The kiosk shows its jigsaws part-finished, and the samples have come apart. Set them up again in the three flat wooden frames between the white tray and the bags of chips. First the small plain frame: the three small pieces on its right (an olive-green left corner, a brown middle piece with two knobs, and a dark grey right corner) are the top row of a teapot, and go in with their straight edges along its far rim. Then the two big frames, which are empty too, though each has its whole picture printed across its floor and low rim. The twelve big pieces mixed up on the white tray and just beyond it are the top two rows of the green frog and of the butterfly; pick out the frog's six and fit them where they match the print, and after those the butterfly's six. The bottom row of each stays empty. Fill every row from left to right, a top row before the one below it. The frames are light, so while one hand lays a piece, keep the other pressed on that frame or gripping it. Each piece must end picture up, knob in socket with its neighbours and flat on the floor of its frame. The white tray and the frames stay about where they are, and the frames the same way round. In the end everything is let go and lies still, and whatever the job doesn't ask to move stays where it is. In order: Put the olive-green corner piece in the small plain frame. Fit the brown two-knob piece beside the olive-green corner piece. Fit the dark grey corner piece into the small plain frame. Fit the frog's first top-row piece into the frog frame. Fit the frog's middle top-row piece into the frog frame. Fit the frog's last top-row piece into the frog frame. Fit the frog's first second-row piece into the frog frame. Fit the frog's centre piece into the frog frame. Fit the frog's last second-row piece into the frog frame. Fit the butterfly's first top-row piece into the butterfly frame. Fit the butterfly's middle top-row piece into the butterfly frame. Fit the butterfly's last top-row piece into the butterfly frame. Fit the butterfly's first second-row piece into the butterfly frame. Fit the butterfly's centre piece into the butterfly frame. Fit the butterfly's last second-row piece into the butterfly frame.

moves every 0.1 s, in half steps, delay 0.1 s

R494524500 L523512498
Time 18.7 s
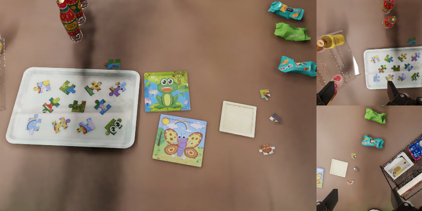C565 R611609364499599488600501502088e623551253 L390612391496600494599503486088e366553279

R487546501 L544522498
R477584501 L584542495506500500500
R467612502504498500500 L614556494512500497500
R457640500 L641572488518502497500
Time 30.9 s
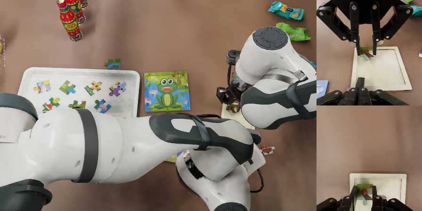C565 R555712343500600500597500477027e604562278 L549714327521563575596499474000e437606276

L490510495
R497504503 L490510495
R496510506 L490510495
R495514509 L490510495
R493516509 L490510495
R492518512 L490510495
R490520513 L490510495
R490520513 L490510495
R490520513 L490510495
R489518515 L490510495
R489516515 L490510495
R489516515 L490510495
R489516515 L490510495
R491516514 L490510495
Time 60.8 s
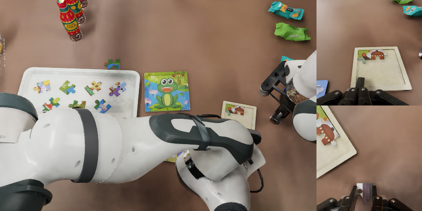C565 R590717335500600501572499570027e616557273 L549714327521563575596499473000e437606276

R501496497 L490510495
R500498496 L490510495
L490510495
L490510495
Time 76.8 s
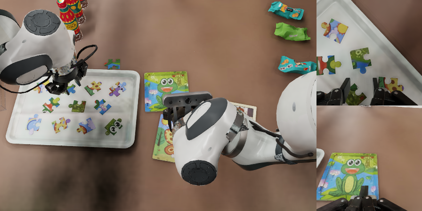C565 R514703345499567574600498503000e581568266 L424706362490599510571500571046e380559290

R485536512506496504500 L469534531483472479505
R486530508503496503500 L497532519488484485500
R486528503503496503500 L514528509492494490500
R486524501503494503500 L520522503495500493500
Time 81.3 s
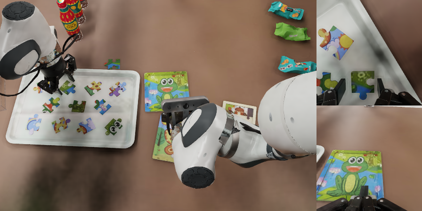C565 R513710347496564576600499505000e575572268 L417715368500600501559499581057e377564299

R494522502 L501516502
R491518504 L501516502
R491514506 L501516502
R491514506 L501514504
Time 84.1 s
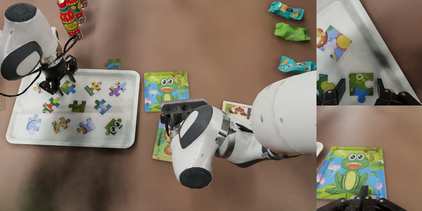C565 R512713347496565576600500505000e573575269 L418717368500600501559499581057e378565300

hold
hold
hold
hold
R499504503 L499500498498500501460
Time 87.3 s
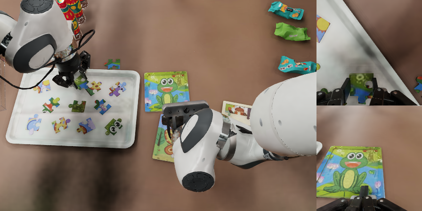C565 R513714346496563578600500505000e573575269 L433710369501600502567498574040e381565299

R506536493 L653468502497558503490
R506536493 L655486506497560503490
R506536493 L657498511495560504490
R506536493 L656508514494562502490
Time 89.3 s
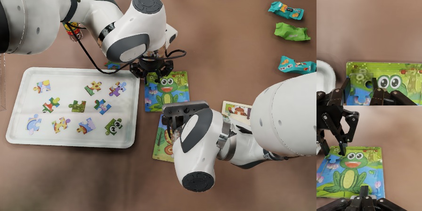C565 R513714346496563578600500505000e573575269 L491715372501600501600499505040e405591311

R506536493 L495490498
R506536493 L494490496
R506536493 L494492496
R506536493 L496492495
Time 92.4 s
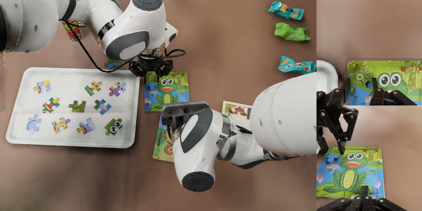C565 R513714346496563578600500505000e573575269 L491714372501600500600499502040e405591311

R506536493 L509510507
R506536493 L506506504
R506536493
R506536493
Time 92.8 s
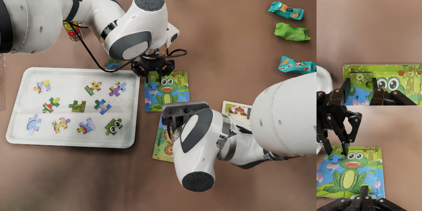C565 R513714346496563578600500505000e573575269 L492716373501600499600499502040e406593312

R506536493
R506536493 L496498500
R506536493 L496498500
R506536493 L496498500
R506536493 L497498499
R506536493 L497498499
R506536493 L497498499
R506536493 L497498499
R506536493 L497498499
R506536493 L497498499
R506536493 L497498499
R506536493
R506536493
R506536493
R506536493
R506536493
R506536493 L497498499
R506536493
R506536493
R506536493
R506536493
R506536493
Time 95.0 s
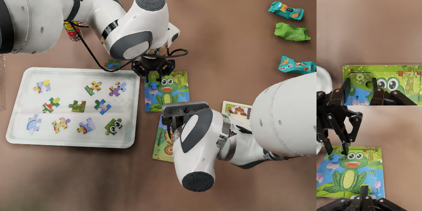C565 R513714346496563578600500505000e573575269 L492716373501600500600500502040e406593312

R506536493
R506536493
R506536493
R506536493
R506536493
R506536493
R506536493
R506536493
R506536493 L500500500500500500514
R506536493 L500500500500500500507
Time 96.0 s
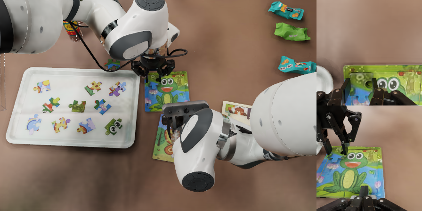C565 R513714346496563578600500505000e573575269 L492716373500600500600500502040e406593312

R506536493 L500500500500500500507
R506536493
R506536493
R506536493
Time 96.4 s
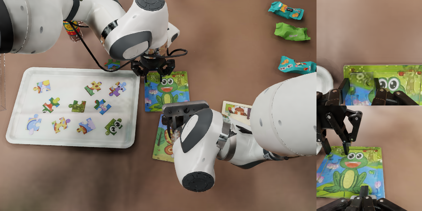C565 R513714346496563578600500505000e573575269 L492715373500600500600500502046e405592312

R506536493
R506536493
R506536493
R506536493
R506536493 L500496500
R506536493 L500492500
R506536493 L496474500
R506536493 L492456501
R506536493 L470448501
R506536493 L451446502
R506536493 L448472499498500501460
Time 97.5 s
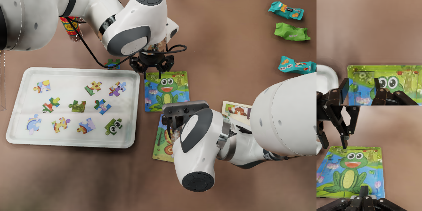C565 R513714346496563578600500505000e573575269 L490710375500600501600500502046e404589311

R506536493 L453496495497502499460
R506536493 L472516489497502499460
R506536493 L491528488499502496470
R506536493 L505528491499502496481
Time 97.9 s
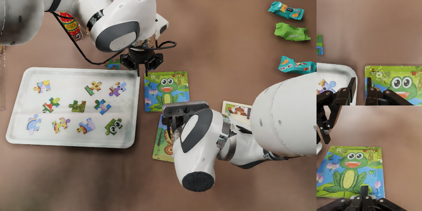C565 R513714346496563578600500505000e573575269 L483709375498600500600502503017e400586311

R506536493 L511526496500502496491
R506536493 L514520503
R504536494 L516520507502502495500
R506536493 L516520507
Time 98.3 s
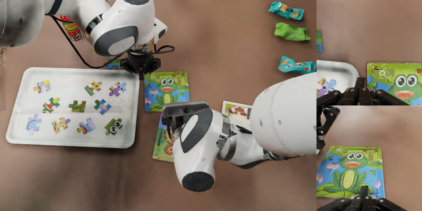C565 R513714346496563578600500505000e573575269 L482711373498600499600502502003e400586311

R506536493 L514522509
R506536493 L514524509
R506536493 L515526511
R506536493 L515526511
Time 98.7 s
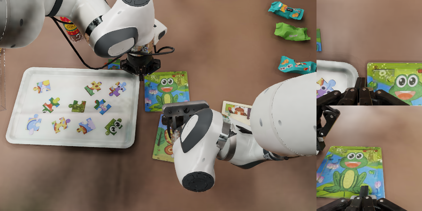C565 R513714346496563578600500505000e573575269 L482712373498600499600502502003e400586311

R504536494 L515524511
R506536493 L517522511
R504536494 L517520511
R504536494 L517520511
R504536494 L517520511
R506536493 L517520511
R504536494 L517520511
R506536493 L514520509
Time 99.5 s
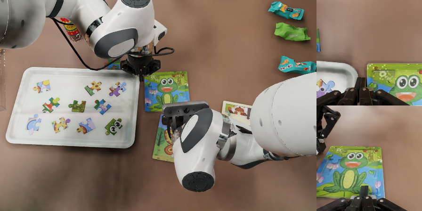C565 R513714346496563578600500505000e573575269 L482713373498600499600502502003e401586311

R506536493 L514520509
R506536493 L514520509
R504536494 L514520509
R504536494 L514520509
R504536494 L514520509
R504536494 L514514509
R504536494 L514508509
R506536493 L514504509
R506536493 L514498509
R503536492 L516500507
R504536494 L515500500
R504536494 L511500496
R504536494 L509500490
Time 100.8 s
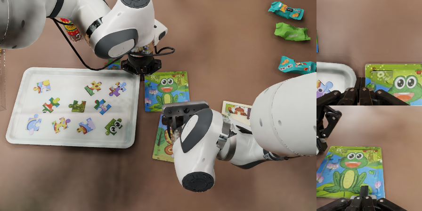C565 R513714346496563578600500505000e573575269 L483713373500600500600500502003e401586311

R504536494 L506498489
R504536494 L504498488
R504536494 L503496490
R504536494 L502494493
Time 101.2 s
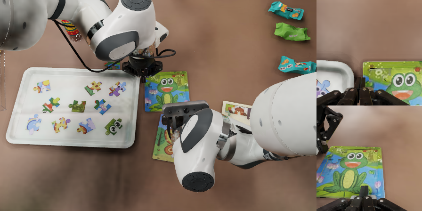C565 R513714346496563578600500505000e573575269 L484713372500600500600500501003e401586311

R506536493 L500494496
R504536494 L501492497
R506536493 L501496497
R504536494 L500500500
R504536494 L501504502
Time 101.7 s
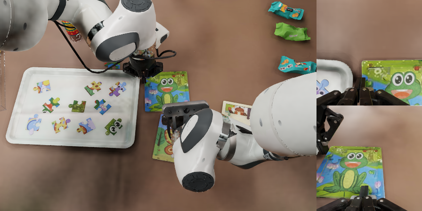C565 R513714346496563578600500505000e573575269 L484714371500600500600500501003e401586311

R504536494 L501508502
R504536494 L501510502
R506536493 L503512501
R504536494 L502512499
R503536492 L499512498
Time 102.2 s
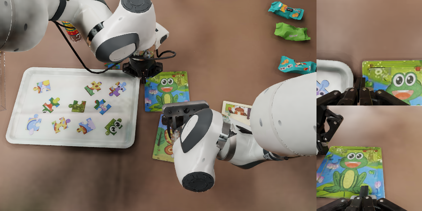C565 R513714347496563578600500505000e573575269 L484714371500600501600500500003e401586311

R503536492 L501510497
R506536493 L502508499
R506536493 L502506499
R504536494 L502506499
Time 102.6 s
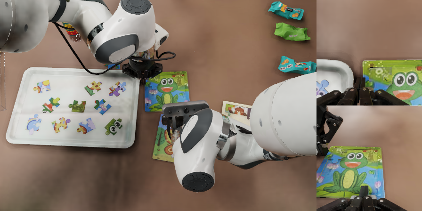C565 R513714346496563578600500505000e573575269 L484715371500600501600500501003e401586311

R504536494 L503506501
R504536494 L501506502
R504536494 L501504502
R504536494 L501504502
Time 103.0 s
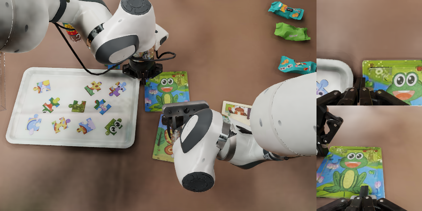C565 R513714346496563578600500505000e573575269 L484715371500600501600500501003e402587311

R503536492
R504536494
R506536493
R504536494
R503536492
R504536494
R504536494
R504536494
R504536494
R504536494
R504536494
R503536492
R503536492 L502500499
R504536494 L504500500
R504536494 L506500500
R504536494 L511500500
R503536492 L510500498
R504536494 L509500496
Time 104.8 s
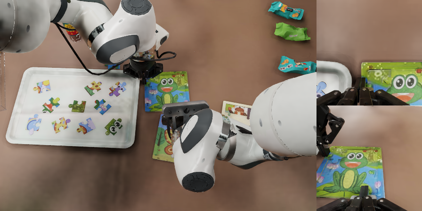C565 R513714346496563578600500505000e573575269 L484716372501600501600499502003e402587311

R504536494 L507500495
R503536492 L507500495
R504536494 L507500495
R504536494 L507500495
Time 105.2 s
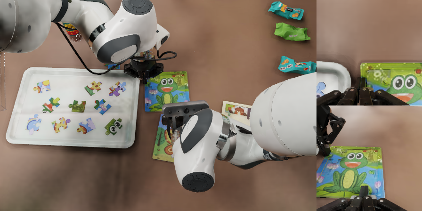C565 R513714346496563578600500505000e573575269 L484716372500600501600500502003e402588311

R504536494 L507500495
R504536494 L507500495
R503536492 L506500493
R503536492 L504500494
R504536494 L504500494
R504536494 L504500494
R503536492 L507500495
R503536492 L509500496
R504536494 L509500496
R503536492494500500500 L507500497
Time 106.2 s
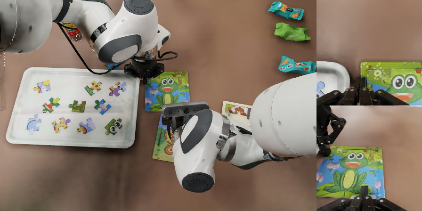C565 R513714346496562578600500505000e573575269 L485716371500600501600500501003e403588311

R503536492494500500500 L506500498
R503536492494500500500 L504500499
R503536492494500500500 L504500499
R503536492493500498500 L504500499
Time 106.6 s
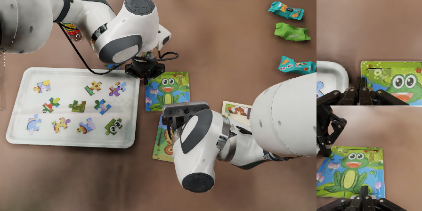C565 R513714347496562578600500505000e573575269 L485716371500600501600500501003e403588311

R503536492493500498500 L504500499
R503536492493500498500 L504500499
R503536492493500498500 L504500499
R503536492493500498500 L504500499
R503536492493500498500
R503536492493500498500
R503536492493500498500 L506500498
R503536492493500498500 L506500500
R503536492493500498500 L509500501
R503536492493500498500 L511500500
R503536492493500498500 L511500500
R503536492493500498500 L509500501
R503536492493500498500 L506500500
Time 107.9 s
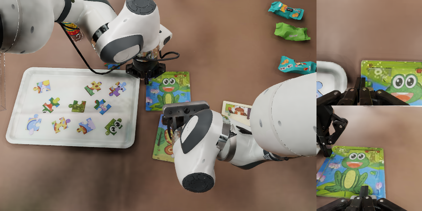C565 R513714347496562578600500505000e573575269 L486716371500600501600500501003e403589311

R502536493493500498500 L506500500
R502536493493500498500 L504500500
R502536493493500498500 L504500500
R502536493493500498500 L504500499
R502536493493500498500
R502536493493500498500
R502536493493500498500
R502536493493500498500
R502536493493500498500
R502536493493500498500 L496478491
R502536493493500498500 L492456484
R502536493493500498500 L470436452497512499497
R502536493493500498500 L446418422497526499497
